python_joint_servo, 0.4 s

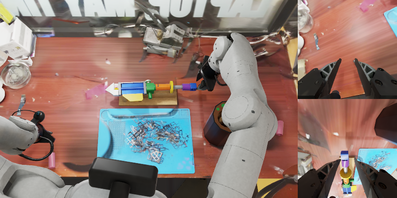R joints 3 -74 -52 -35 -121 10 -67, 556 -170 116, -5 27 -96, -98 -19 0, 44. L joints -62 -40 124 -130 -109 -2 21, 256 405 91, 32 14 -94, -17 -96 -20, 44. Camera 0 -62 1121, 41 7 -91, 17 -98 0
right.servo_j([0.058, -1.295, -0.901, -0.617, -2.109, 0.174, -1.177])
right.gripper.move(0.044)
left.servo_j([-1.087, -0.693, 2.164, -2.276, -1.905, -0.026, 0.374])
left.gripper.move(0.044)

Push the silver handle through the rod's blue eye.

left.servo_j([-1.240, -0.533, 2.470, -2.394, -2.044, -0.182, 0.420])
